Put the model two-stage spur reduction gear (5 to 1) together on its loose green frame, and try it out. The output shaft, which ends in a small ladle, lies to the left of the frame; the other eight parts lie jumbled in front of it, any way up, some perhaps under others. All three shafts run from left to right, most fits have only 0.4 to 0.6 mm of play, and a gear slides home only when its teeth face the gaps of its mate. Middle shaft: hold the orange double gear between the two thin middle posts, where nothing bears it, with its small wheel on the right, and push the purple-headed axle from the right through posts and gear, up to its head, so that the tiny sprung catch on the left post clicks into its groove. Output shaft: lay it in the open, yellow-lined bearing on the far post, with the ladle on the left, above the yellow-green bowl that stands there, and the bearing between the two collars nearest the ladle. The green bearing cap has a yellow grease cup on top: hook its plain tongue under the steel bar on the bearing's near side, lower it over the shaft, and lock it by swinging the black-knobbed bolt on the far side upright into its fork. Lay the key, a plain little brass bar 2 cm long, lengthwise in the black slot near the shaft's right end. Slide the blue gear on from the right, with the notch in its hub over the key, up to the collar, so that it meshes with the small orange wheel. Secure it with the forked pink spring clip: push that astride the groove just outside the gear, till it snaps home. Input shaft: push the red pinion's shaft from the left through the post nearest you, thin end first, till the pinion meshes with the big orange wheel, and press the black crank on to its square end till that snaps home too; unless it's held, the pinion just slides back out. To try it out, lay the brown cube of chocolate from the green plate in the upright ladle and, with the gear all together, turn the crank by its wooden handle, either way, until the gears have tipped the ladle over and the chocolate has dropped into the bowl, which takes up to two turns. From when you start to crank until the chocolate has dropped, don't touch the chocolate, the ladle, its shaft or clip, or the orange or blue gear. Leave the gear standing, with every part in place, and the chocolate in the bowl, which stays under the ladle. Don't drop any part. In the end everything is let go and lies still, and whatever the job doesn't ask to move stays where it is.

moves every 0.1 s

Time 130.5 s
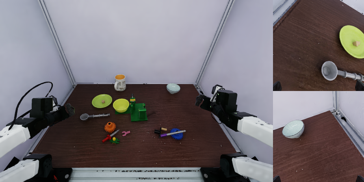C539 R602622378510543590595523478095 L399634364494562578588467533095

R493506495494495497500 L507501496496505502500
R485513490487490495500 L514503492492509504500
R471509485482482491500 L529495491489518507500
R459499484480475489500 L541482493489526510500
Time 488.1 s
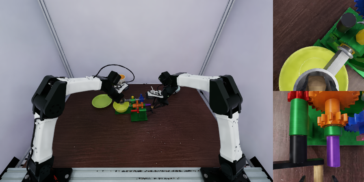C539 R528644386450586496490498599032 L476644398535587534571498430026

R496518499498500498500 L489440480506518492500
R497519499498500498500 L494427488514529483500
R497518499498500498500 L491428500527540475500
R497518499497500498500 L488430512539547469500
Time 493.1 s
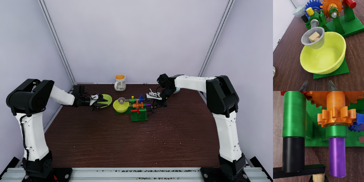C539 R527649386451587495490500599012 L452645395591532525509544411026

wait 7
R499502500
R499503501501500500500
R499505501
R499508501
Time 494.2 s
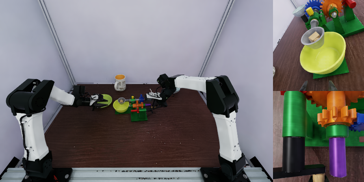C539 R527649386451587495490501600012 L452645394591532525509544411026

R499511499
R498513497
R499513494
R499512493
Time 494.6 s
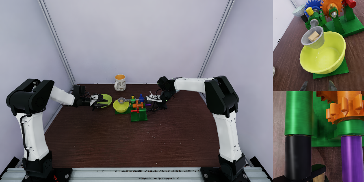C539 R527653383451587492490504599012 L452645394591532525509544411026

R499507493503500501500
R500505494505501500500
R501504490504500499500
R502504487503500498500
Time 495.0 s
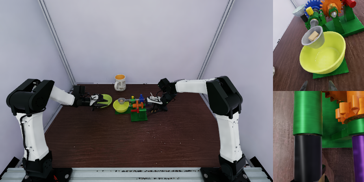C539 R527654381449586494491501600013 L452645394591532525509544411026

R502502484
R502499482501499497500
R503496482500499497500
R503493483500499497500
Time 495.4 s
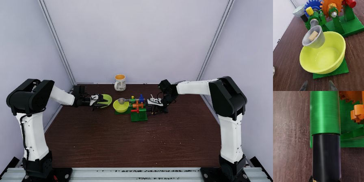C539 R528654377449586495491501600013 L452645394591532525509544411026

R503490483500499497500
R503487484500499497500
R503485486
R503483488
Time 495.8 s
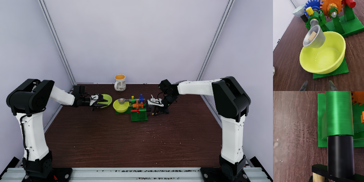C539 R528651374450587493491502600013 L452645394591532525509544411026

R502481492
R503480495
R502479499
R501477503
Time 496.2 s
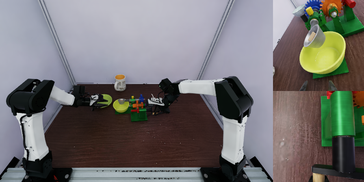C539 R528649373451587492491504599013 L452645394591532525509544411026

R500476507
R500476510503499500500
R500480513504499500500
R500485517504499500500
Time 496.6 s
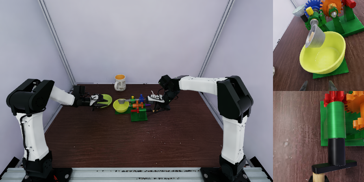C539 R528643374452587492491505599013 L452645394591532525509544411026

R498489519504498500500
R497493520504498500500
R497497521504498501500
R497500523504499501500
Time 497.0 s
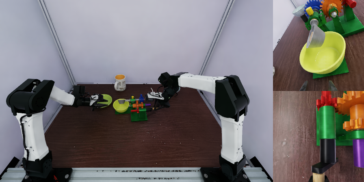C539 R528641377452587491490505599013 L452645394591532525509544411026

R496503526505499502500
R496506527506499501500
R495510524505499501500
R496513521505499501500
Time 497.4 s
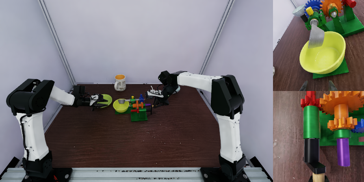C539 R528642383451587493492504600013 L452645394591532525509544411026

R497515517504499500500
R497515513504498500500
R498514510503498500500
R498514507503498500500
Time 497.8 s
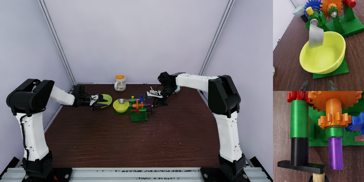C539 R527645385451587494492502600013 L452645394591532525509544411026

R499512505502498500500
R499512503502498500500
R499511502
R499511501
